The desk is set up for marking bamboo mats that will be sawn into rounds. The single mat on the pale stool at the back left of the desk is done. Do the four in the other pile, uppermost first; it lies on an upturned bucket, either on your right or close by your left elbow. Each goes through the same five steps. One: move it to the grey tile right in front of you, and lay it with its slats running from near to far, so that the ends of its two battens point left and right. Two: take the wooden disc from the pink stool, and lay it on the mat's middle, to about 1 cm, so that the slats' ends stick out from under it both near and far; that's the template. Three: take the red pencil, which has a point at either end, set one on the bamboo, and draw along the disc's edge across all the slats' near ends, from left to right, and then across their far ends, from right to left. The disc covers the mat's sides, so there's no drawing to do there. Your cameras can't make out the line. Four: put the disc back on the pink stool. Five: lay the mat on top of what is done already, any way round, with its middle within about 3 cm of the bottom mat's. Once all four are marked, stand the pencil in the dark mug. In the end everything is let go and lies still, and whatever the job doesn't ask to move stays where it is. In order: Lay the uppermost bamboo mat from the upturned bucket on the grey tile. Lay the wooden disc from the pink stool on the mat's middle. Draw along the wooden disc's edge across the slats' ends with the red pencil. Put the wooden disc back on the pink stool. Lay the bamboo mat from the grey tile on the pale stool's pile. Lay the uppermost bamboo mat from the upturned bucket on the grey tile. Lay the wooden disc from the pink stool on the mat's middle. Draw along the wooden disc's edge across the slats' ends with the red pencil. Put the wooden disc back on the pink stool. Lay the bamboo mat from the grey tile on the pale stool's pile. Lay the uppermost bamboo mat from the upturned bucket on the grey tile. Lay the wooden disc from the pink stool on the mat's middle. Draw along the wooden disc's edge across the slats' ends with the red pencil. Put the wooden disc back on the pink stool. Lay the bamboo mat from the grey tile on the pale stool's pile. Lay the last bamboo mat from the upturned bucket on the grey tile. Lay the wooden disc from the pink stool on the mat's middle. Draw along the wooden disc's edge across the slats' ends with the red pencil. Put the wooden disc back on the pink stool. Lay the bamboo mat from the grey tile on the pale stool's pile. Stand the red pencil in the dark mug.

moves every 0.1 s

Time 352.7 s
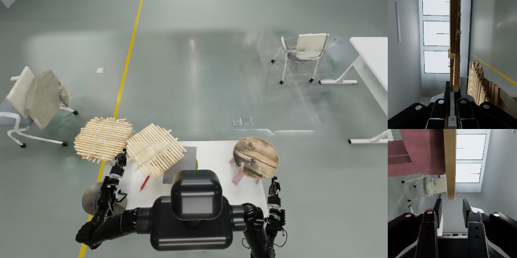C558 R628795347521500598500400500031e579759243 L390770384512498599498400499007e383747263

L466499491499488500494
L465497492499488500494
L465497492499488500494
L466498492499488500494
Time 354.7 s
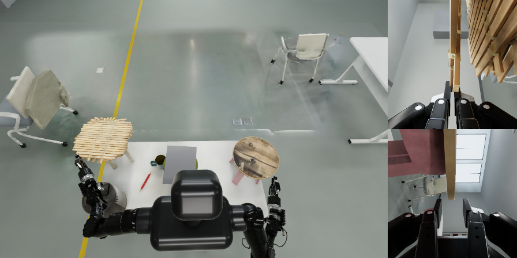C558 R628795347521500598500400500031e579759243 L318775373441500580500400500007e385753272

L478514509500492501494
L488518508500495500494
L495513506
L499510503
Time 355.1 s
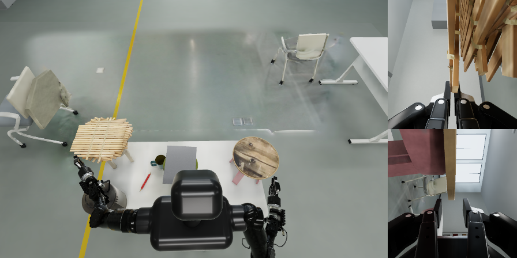C558 R628795347521500598501400500031e579759243 L311781375434500575500400500007e388756282

L500512502
L501510501500500500516
L501503501500500500516
L501500501500501501513
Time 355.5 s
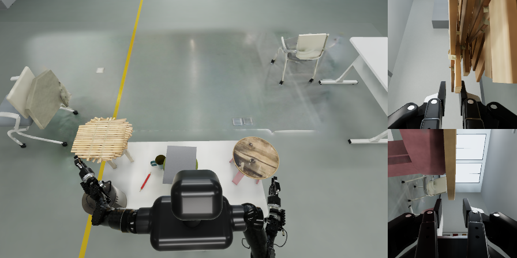C558 R628795347521500598501400500031e579759243 L311784375434500575500400500020e389757285

hold
hold
hold
hold
L500500495
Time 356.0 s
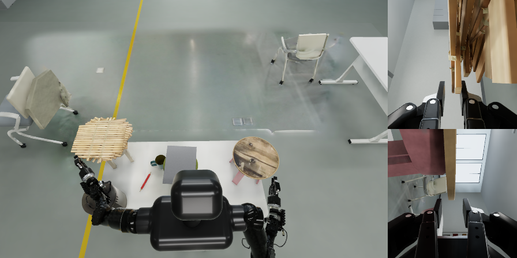C558 R628795347521500598501400500031e579759243 L311783375434499576501400499022e389757285

L500500490
L498501487
L498501490
L498500492
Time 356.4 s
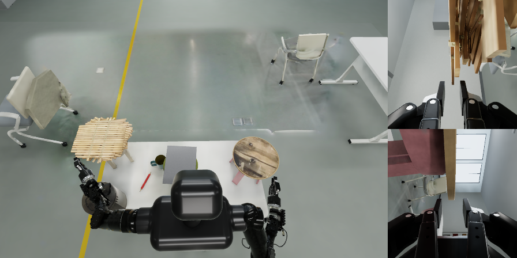C558 R628795347521500598501400500031e579759243 L312784372435499576501400500022e389757281

L498499492
L498498491
L498498490
L498499491
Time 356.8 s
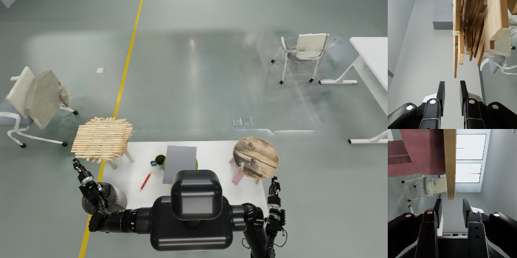C558 R628795347521500598501400500031e579759243 L312783369435499576501400499022e388757278

L498500495
L499500498
L499499498
hold
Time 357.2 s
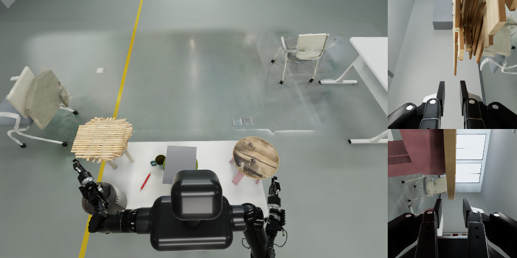C558 R628795347521500598501400500031e579759243 L312783369435499576501400500022e388757277

L498500498e503503499
Le503504499
L501503500
hold
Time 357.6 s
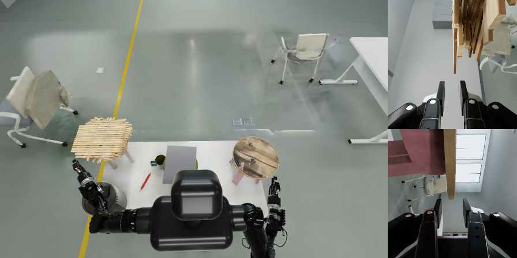C558 R628795347521500598501400500031e579759243 L311783368434499576501400500022e389757277

hold
hold
hold
hold
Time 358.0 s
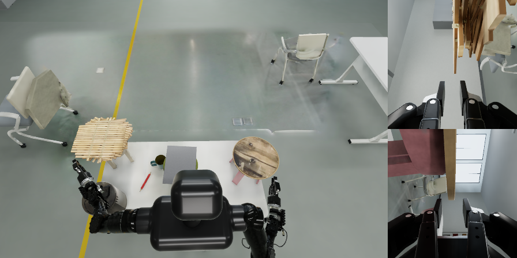C558 R628795347521500598501400500031e579759243 L311783368435499576501400500022e389757276

hold
L506497495496504503500
L512495490492509506500
L515495483489512508506
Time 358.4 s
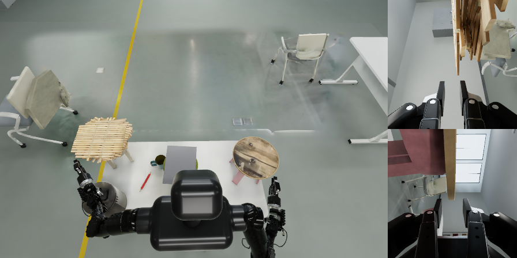C558 R628795347521500598501400500031e579759243 L315781367441501581506400506023e387754271

L517496482488514509506
L519496482487515510508
L520496483487514510505
L522496486488514509507
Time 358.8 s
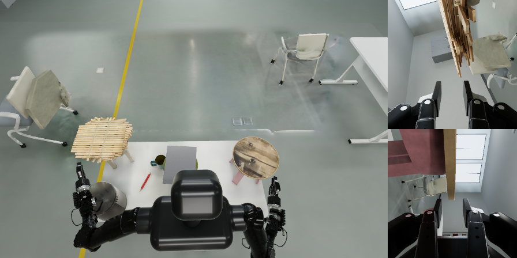C558 R628795347521500598501400500031e579759243 L324780362458509590520404519032e382744260

L524498488488515509500
L526499490488515509506
L527501492488515509500
L529503494488515509506e496479491
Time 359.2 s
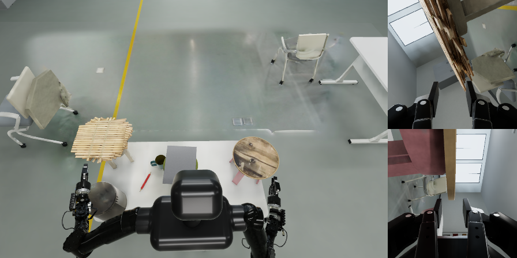C558 R628795347521500598501400500031e579759243 L334779359474519595535410528038e380734255

L529504495489515509505e497481493
L530508495489515509507
L532508497489516509505
L534509499490517508507
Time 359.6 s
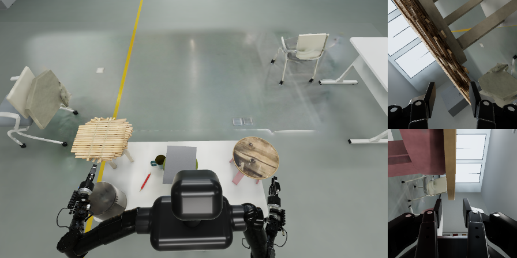C558 R628795347521500598501400500031e579759243 L348782358494533594554422531047e378726254

L534510500490516508500
L534511502490516509500
L534512503490516510500e497492507
L534513504491516510500e497495508
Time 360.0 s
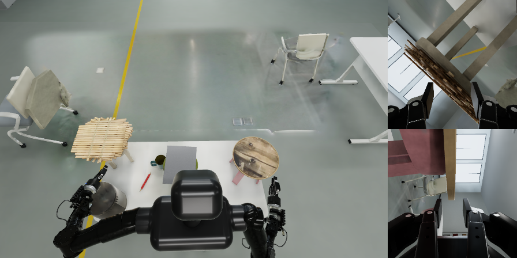C558 R628795347521500598501400500031e579759243 L361787359508545589568433528050e376721257

L535511506492516509500
L535512506492516509500
L534511506493516510500
L532513505493516510500
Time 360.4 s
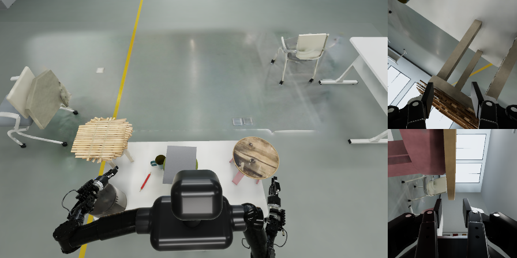C558 R628795347521500598501400500031e579759243 L374793360520558579582446519050e375719262

L531514505493516510500
L529516505493516510500
L529518505493515510500
L527521506494514510500
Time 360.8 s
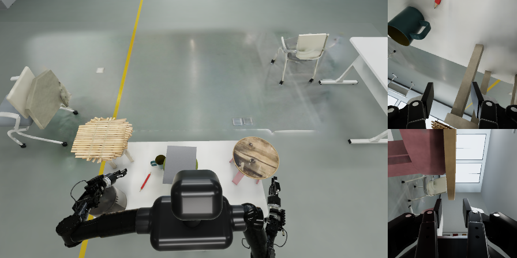C558 R628795347521500598501400500031e579759243 L387804360526573563593463504050e374723267

L527522507494514509500
L525524507494513508500
L523525509495512508500
L522527508494512508500
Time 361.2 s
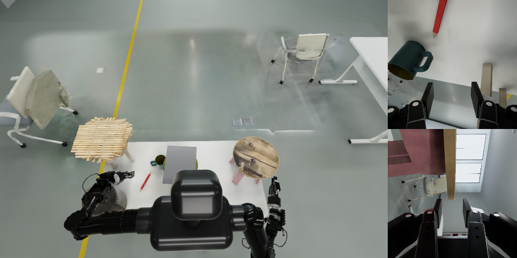C558 R628795347521500598501400500031e579759243 L396816360526583549596475490050e376732274

L523527508494511509500
L522526509495511509500
L523527507494511508500
L522528506493510508500
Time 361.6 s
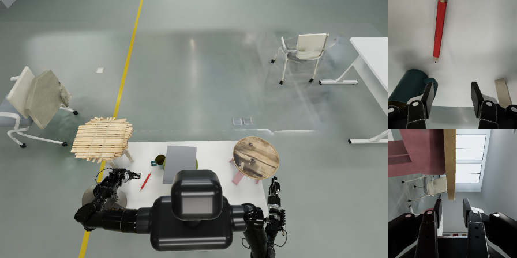C558 R628795347521500598501400500031e579759243 L403829361521591536596487477050e379741283

L522528506494509508500
L515516505497506505500
L514513504497505504500
L511516501496505505500
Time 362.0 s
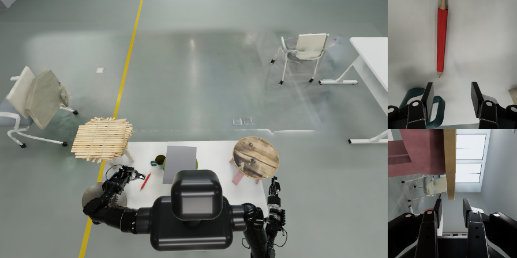C558 R628795347521500598501400500031e579759243 L408837362515595528595494469050e383747290

L514516502496505504500
L510512502497504503500e507502516
L508510502498504503500e505499515
L505506504499503503500
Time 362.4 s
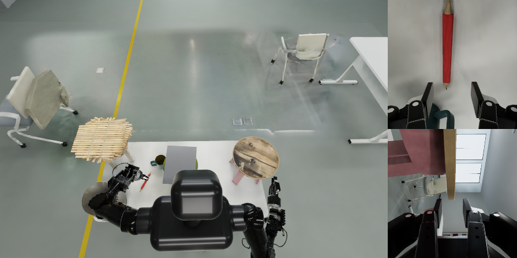C558 R628795347521500598501400500031e579759243 L411842362513597523593496465050e386749295

L506505503499502502500
L505506501498502502500
L505507500498503502500
L506506500498503502500
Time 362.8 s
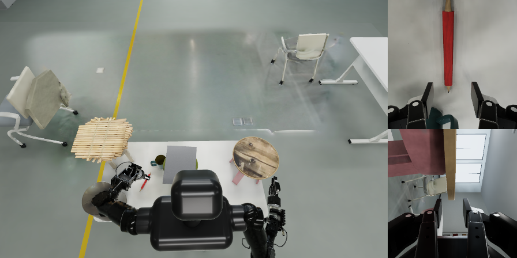C558 R628795347521500598501400500031e579759243 L413845362510597520592499461050e388750299

L506506500498502502500
L503503501
Le500496504
Le499496503
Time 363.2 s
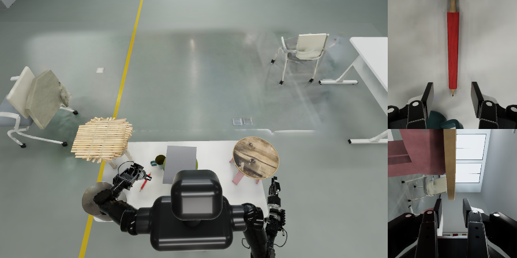C558 R628795347521500598501400500031e579759243 L414846362509598518592499460050e390750301

L499499502
hold
hold
hold
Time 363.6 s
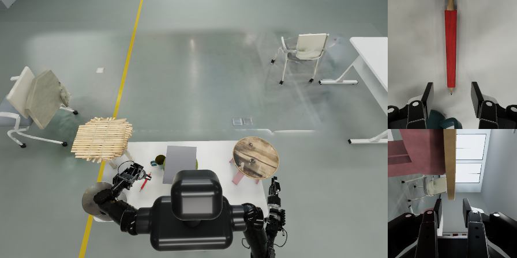C558 R628795347521500598501400500031e579759243 L414846363509598519592500460050e390750301

hold
L501511501
L501521503
L504523504
L505519505
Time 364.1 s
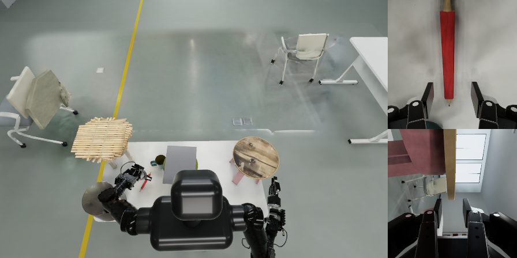C558 R628795347521500598501400500031e579759243 L414853364508598519592500460050e393753303

L505513503
L504508502
L503504501500501500460
L502501501500501500460
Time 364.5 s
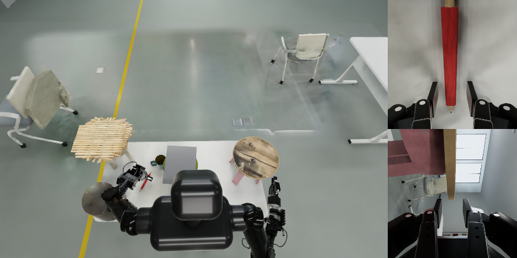C558 R628795347521500598501400500031e579759243 L415856364508598519592500460039e396755305

L501500500500500500461
L499500499500500500481
L499500498500500500488
L499500498500500500488
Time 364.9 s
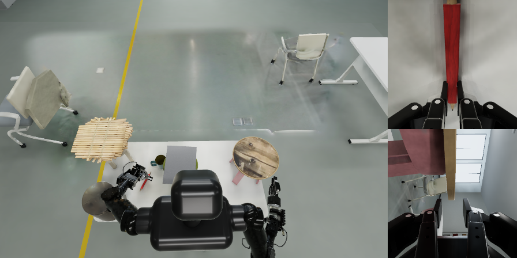C558 R628795347521500598501400500031e579759243 L415856364509598519592500460014e395754304

L500500499500500500488
L500489500
L501478499
L498474500
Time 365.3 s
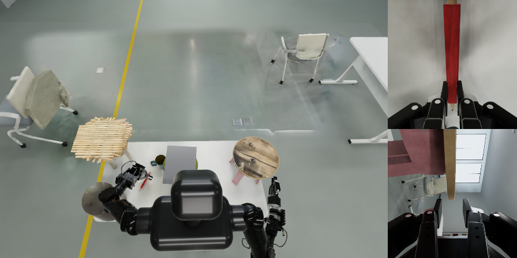C558 R628795347521500598501400500031e579759243 L416851365509598519592500460013e393753304

L497475499
L498485499e491488501
L498495499e496492503
L498498502
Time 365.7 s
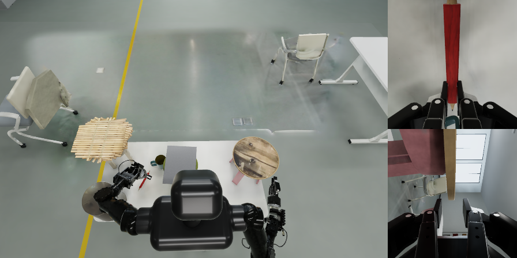C558 R628795347521500598501400500031e579759243 L415845364509598519592500460013e390749303

L500498503
hold
hold
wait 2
L506491503504500497490
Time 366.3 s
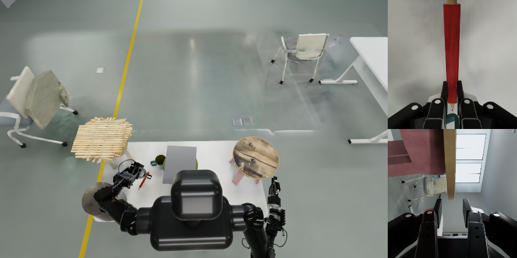C558 R628795347521500598501400500031e579759243 L416844365509598520592500460013e389748302

L513481506508500494490
L514475507511499492490
L514474508512499492490
L513474511512499493490
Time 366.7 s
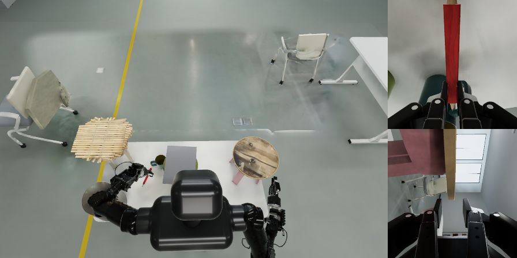C558 R628795347521500598501400500031e579759243 L422834370519591536592496460013e385746297

L513474513512498493490
L512475516512498492490
L512476517512498492490
L512476519513498492490
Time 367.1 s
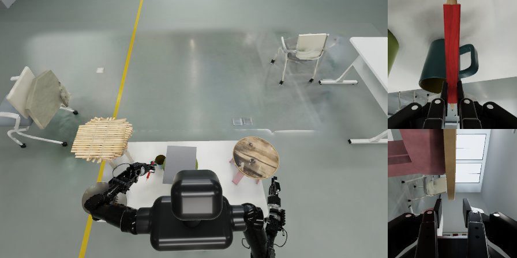C558 R628795347521500598501400500031e579759243 L427824377527582551592494461013e383745293

L512476520513499492490
L512477520513499492490
L513476520513499492490
L514476520513499491490
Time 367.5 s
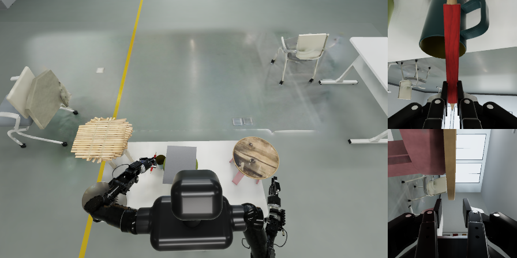C558 R628795347521500598501400500031e579759243 L433812387535565568592491461013e384747292

L513476521514500490490
L512479521515499490490
L512481521516499490490
L512487517513500492490
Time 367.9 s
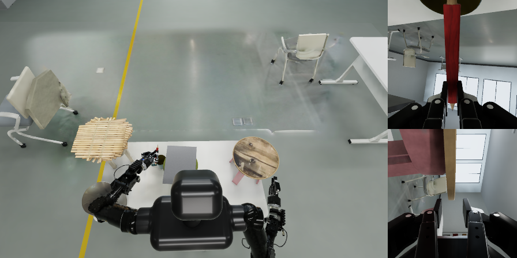C558 R628795347521500598501400500031e579759243 L438802396542543580591488459013e387751292

L509493513510499494490
L507495510508499495490
L506496507506500496490e506506505
L504498505504500497490
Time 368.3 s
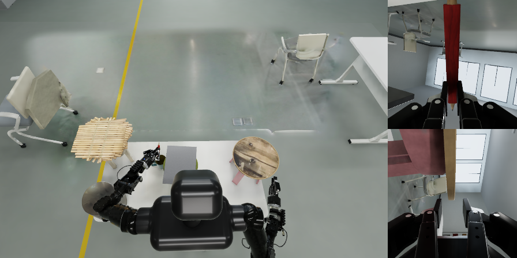C558 R628795347521500598501400500031e579759243 L440800400543531584590487459013e390755293

L504499506504500497490
L504501506504500497490
L505503506504499498490
L505503506505499498490
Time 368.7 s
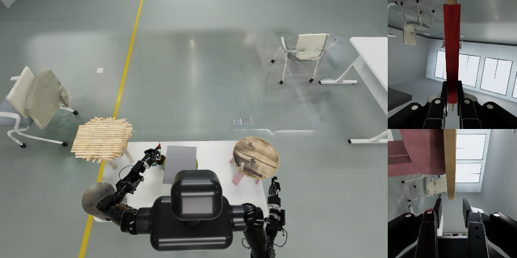C558 R628795347521500598501400500031e579759243 L441800402544526586590486458013e393757295

L504502503503500498490
L502502500
hold
hold
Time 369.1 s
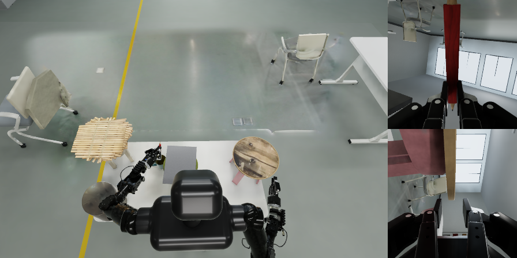C558 R628795347521500598501400500031e579759243 L442801403544523587590486458013e395759295

hold
L500508499
L499518497
L500524494
L501526493
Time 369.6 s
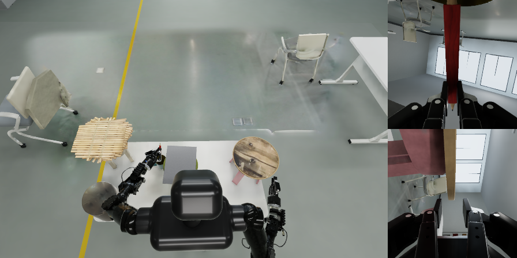C558 R628795347521500598501400500031e579759243 L441807402544522587590486458013e398761296

L501527493
L500527494
L500527494
L501526494
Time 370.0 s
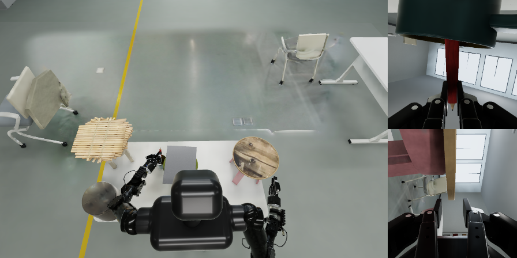C558 R628795347521500598501400500031e579759243 L441818399544523587590486458013e403765297

L502523495
L502522496
L502512498500500500528
L502503500500500500528
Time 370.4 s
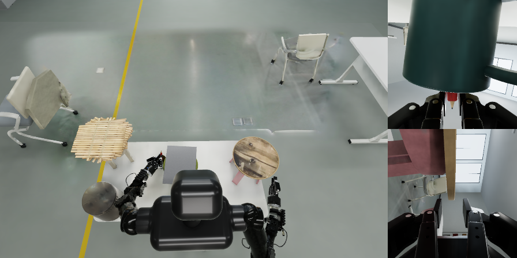C558 R628795347521500598501400500031e579759243 L441825398544523587590486458026e409768299

L500498501500500500522
L500499501500500500505
hold
hold
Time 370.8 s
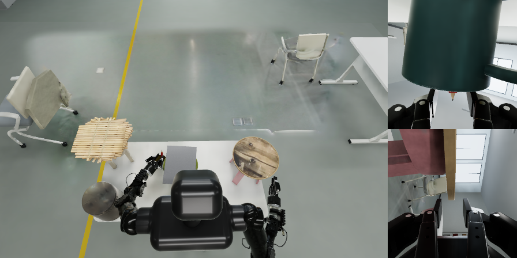C558 R628795347521500598501400500031e579759243 L441825398544523587590486458040e409768299

hold
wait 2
L496495493
L492491485
L485492476
